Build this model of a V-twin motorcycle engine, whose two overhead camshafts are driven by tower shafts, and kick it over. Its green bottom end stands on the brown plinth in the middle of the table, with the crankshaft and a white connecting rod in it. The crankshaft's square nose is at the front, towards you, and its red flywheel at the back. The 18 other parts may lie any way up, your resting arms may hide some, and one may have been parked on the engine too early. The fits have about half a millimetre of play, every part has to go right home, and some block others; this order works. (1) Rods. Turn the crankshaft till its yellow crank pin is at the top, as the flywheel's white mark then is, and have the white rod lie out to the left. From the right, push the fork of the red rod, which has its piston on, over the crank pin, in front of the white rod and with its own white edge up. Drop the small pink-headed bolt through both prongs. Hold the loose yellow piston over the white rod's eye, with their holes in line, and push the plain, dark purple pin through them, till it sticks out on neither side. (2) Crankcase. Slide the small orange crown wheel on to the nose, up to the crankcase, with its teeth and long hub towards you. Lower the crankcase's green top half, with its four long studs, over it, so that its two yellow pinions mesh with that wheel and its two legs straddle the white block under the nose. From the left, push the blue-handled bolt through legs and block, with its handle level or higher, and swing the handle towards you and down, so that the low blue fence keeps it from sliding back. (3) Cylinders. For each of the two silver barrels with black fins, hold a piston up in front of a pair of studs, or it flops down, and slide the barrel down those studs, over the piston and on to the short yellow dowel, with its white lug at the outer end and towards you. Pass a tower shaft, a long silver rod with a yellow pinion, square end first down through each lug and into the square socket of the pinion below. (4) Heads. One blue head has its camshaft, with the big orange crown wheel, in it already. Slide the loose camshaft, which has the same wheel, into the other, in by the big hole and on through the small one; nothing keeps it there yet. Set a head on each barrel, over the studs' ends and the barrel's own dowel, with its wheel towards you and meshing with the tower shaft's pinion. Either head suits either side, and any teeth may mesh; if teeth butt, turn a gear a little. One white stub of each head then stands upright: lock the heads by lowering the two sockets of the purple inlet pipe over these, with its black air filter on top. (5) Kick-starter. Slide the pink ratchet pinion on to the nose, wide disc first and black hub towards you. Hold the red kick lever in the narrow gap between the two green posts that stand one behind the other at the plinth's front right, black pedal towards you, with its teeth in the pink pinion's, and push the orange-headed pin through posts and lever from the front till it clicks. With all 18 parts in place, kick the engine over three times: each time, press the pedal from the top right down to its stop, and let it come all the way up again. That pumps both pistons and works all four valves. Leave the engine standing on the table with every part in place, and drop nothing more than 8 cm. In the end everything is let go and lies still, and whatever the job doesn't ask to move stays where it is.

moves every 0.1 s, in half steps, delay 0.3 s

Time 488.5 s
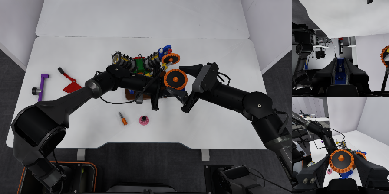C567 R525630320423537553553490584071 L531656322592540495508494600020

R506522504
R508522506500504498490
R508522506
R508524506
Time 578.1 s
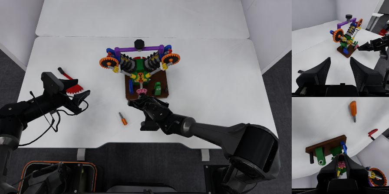C567 R500685328467570563407464491017 L449653325559548565574500433057

R500506502501500480490
R500510500499502480490
R500508500499502480490
R500508500499502480490
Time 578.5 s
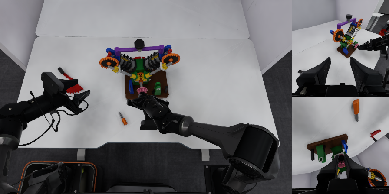C567 R501684328472572564405471491017 L449653325559548565574500433057

R500508500499500480490
R500508498499500480490
R500508498499500480490
R500510498499502482490
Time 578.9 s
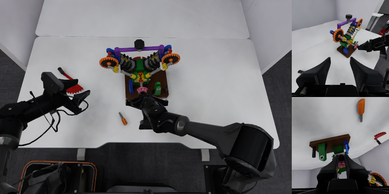C567 R501684329479574564402480491017 L449653325559548565574500433057

R500510498499502482490
R500510498499500482490
R500508498499500484490
R498508496499500488490
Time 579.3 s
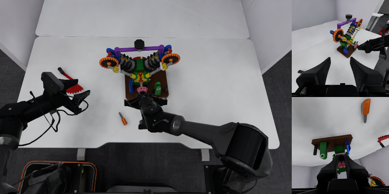C567 R501684329485575565401488491017 L449653325559548565574500433057

R498508496498500492490
R498508496
R498508496
R498508498
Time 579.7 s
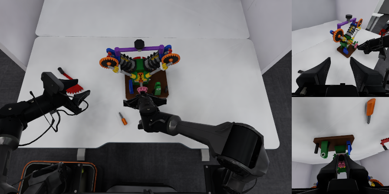C567 R501685329489575565401493491017 L449653325559548565574500433057

R498506498
R498504498
hold
hold
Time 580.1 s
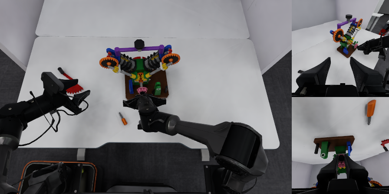C567 R501685329490576564401495491017 L449653325559548565574500433057

hold
hold
R500500500502500502490
R500500502
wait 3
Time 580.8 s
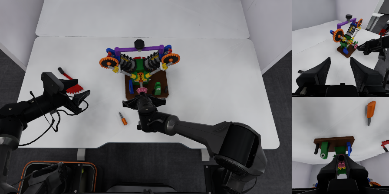C567 R501685329490576564401495491017 L449653325559548565574500433057

hold
hold
hold
hold
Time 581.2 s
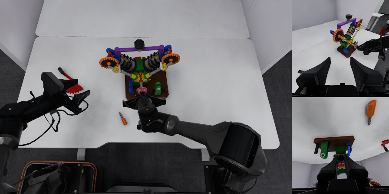C567 R501686329491576565401495491017 L449653325559548565574500433057

hold
hold
hold
hold
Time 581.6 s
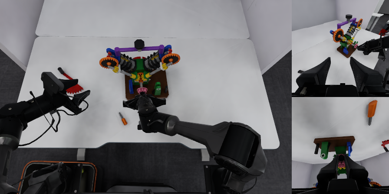C567 R501686329490576565401495491017 L449653325559548565574500433057

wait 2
R500498502
hold
R500498504
R500498506
R500498508
R501498512
R499498516
R497496518
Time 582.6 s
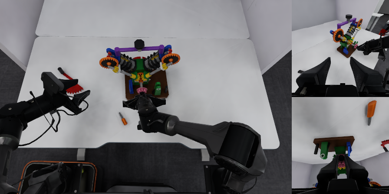C567 R501686329490576565401495491017 L449653325559548565574500433057

R495496524
R495496530
R496494534
R498492538
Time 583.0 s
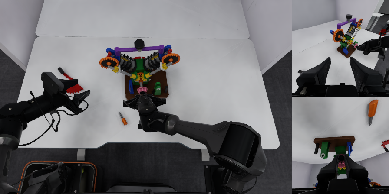C567 R501686329490576564401495491017 L449653325559548565574500433057

R498492542
R498490544506502500490
R500488548506502500490
R500500500500500500490
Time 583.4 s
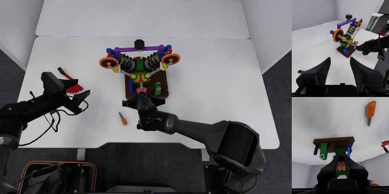C567 R500687329490577563401495491017 L449653325559548565574500433057

R500500500
R500498504
R500498504
R500498502
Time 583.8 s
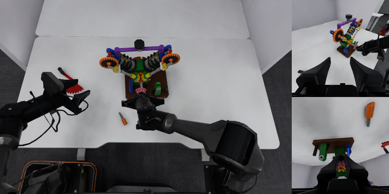C567 R500687329491578562401495491017 L449653325559548565574500433057

R500498498
R500496496500500502490
R500496494500500506490
R500496494500500510490
R498494496501500514490
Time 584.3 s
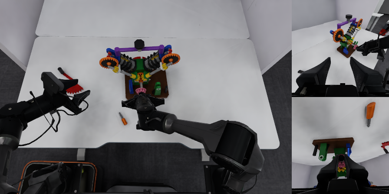C567 R500687329491577563401495491017 L449653325559548565574500433057

R498492498501500516490
R500492500501500516490
R500490500501502516490
R500492500501502516490
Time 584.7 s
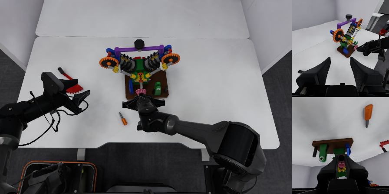C567 R500688328486577562401490490017 L449653325559548565574500433057

R500492500501502518490
R502492500501502518490
R502490502501500518490
R500490502501500518490
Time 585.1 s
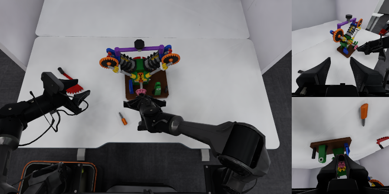C567 R500687328480575563402482491017 L449653325559548565574500433057

R500490500501500518490
R500492500501502516490
R500492500501502516490
R500490500501502516490
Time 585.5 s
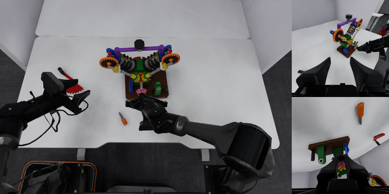C567 R500687328473573563404473491017 L449653325559548565574500433057

R500490500501502516490
R502490500501502516490
R502492502500502510490
R502494502500502506490
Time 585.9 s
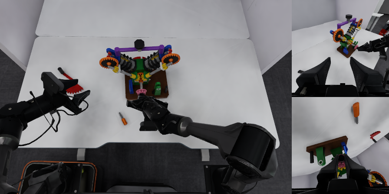C567 R500686327468571563407466491017 L449653325559548565574500433057

R500494502
R502494502
R502494502
R502496502
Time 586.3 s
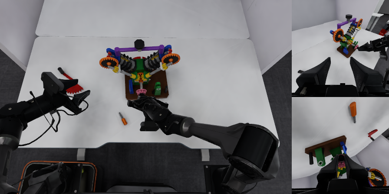C567 R500686327465569563408462491017 L449653325559548565574500433057

hold
hold
hold
R502500500500500496490
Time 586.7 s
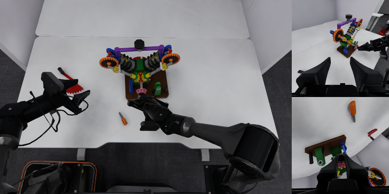C567 R500685328465569563408462491017 L449653325559548565574500433057

R502500500500500490490
R500500502499500486490
R500496504501502484490
R498498504501500482490
R498504502501500480490
R498506500501500480490
R500508500501500480490
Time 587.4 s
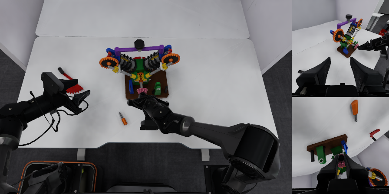C567 R501684328470571564406468492017 L449653325559548565574500433057

R500506500501500480490
R498506500501500480490
R498506500499500480490
R498508500499500480490
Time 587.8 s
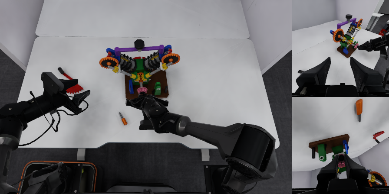C567 R501684328477573564403477492017 L449653325559548565574500433057

R500508500499500480490
R500508498499500480490
R498506498499500484490
R498506498499500486490
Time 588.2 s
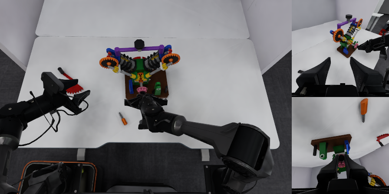C567 R501684329484575564401485492017 L449653325559548565574500433057

R498508498500500490490
R498508498500498492490
R496508496
R496506496
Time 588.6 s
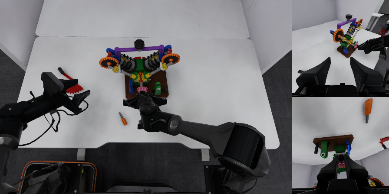C567 R501684329488575565401492492017 L449653325559548565574500433057

R498506498
hold
hold
hold
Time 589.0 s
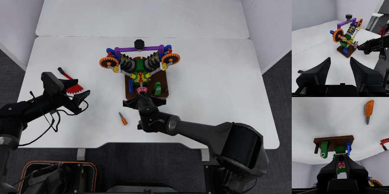C567 R501685329489576564401494491017 L449653325559548565574500433057

hold
hold
R498498500
R498498502500500502490
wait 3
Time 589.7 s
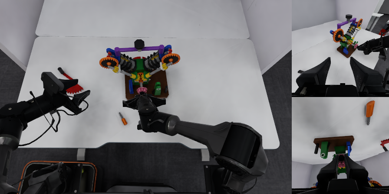C567 R501685329490576564401494491017 L449653325559548565574500433057

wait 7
R500500500502500500490
R500500502
R500500504
R502502506
R502502506
R500502506
R502502510
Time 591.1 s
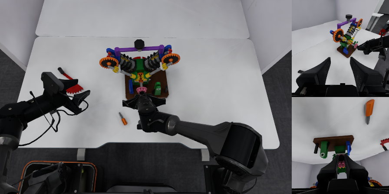C567 R500685329489576565401494491017 L449653325559548565574500433057

R501502512
R499500518
R499500522
R499498524
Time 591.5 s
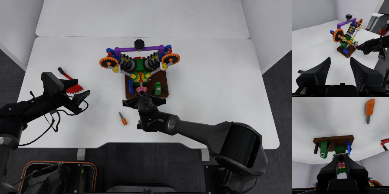C567 R500685329489576565401493491017 L449653325559548565574500433057

R499498526
R500498532
R500498536
R500498538
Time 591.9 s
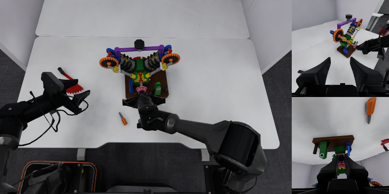C567 R500685330489576564401493491017 L449653325559548565574500433057

R500500500500500500490
hold
hold
hold
